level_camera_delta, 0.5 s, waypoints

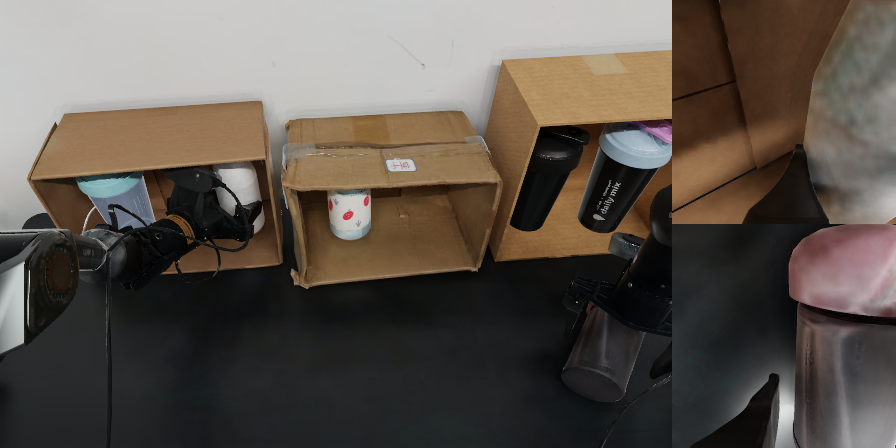R 334 586 330, -3 100 -7, 81 -2 -58, 97. L -171 564 580, 42 38 82, 89 0 -46, 62. Camera 635, -2 73 68, 100 3 0

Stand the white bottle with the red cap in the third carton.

R499509503503499501501 L501510502499500501487
